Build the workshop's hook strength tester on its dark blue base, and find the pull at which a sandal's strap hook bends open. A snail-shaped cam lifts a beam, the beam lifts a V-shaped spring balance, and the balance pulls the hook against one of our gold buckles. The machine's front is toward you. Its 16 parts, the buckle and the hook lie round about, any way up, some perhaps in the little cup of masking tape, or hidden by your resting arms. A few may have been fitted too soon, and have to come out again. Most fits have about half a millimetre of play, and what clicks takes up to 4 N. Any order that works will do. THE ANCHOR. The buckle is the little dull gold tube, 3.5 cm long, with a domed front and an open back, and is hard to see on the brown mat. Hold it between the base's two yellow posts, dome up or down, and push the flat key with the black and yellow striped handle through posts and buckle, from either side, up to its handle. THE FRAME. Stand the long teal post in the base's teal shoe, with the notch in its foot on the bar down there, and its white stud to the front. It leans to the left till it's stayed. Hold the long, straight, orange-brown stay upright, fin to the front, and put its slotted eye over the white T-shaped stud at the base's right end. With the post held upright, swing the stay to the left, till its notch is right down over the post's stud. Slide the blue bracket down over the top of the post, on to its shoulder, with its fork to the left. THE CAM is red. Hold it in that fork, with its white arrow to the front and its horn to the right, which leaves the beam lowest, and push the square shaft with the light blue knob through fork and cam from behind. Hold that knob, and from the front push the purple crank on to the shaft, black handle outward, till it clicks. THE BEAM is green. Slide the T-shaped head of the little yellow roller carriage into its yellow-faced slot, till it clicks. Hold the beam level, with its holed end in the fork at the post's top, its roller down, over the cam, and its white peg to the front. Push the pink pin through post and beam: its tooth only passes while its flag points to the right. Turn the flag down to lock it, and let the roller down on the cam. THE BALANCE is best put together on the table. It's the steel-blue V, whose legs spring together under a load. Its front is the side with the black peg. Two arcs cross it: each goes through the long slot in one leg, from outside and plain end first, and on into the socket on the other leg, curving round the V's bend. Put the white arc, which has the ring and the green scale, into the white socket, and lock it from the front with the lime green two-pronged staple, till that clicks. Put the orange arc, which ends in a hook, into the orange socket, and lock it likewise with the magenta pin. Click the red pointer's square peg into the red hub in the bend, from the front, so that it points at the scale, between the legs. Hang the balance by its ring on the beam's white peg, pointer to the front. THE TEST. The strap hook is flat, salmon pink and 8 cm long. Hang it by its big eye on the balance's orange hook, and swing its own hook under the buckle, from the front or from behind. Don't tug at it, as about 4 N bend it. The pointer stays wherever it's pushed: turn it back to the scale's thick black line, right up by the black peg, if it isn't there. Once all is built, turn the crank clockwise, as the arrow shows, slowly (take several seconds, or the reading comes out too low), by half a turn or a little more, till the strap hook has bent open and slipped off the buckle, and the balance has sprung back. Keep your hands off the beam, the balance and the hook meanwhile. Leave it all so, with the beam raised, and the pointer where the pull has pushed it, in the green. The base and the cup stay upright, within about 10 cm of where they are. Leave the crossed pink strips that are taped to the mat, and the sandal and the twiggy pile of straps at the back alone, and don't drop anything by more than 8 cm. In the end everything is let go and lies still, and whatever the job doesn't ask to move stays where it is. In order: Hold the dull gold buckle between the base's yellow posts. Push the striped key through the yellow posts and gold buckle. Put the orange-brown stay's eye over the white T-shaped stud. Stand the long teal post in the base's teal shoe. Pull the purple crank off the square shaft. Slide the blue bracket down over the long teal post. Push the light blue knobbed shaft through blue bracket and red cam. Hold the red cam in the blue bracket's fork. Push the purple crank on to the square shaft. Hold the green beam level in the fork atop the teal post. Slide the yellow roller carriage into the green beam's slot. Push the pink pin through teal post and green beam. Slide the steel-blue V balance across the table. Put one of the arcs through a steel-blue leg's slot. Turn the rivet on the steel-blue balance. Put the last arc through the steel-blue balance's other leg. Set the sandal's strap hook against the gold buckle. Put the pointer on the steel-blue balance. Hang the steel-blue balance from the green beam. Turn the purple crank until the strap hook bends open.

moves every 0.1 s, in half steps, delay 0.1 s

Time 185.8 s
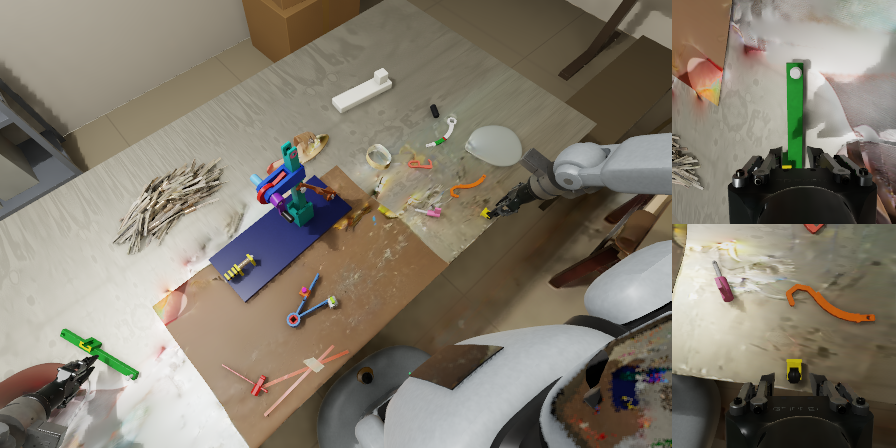C564 R616729374481597516566500575042e666586317 L354732271498584554462549421030e415603203

R506504499e496494507 L492500497
R502502497e494494506 L494498498
L496498502
L496498502
